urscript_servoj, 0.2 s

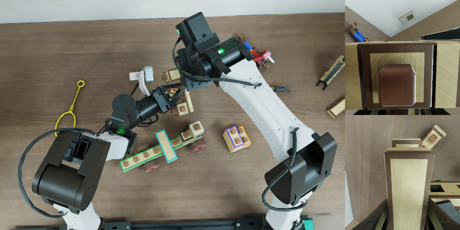R joints 29 110 108 -61 -2 102, 407 -14 213, 37 25 -89, -87 -24 -43, 31. L joints -22 108 38 70 37 -62, 384 -4 167, 53 -85 -1, -39 -25 89, 31. Camera 29 31 896, 35 -1 -94, -3 -100 0
servoj([0.4994, 1.9192, 1.8882, -1.0630, -0.0361, 1.7878]) # right
rq_move(172) # right
servoj([-0.3791, 1.8880, 0.6563, 1.2224, 0.6532, -1.0842]) # left
rq_move(170) # left

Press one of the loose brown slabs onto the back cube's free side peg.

servoj([0.4994, 1.9230, 1.8766, -1.0570, -0.0309, 1.7898]) # right
rq_move(255) # right
servoj([-0.3780, 1.8834, 0.6528, 1.2120, 0.6502, -1.0816]) # left
rq_move(255) # left
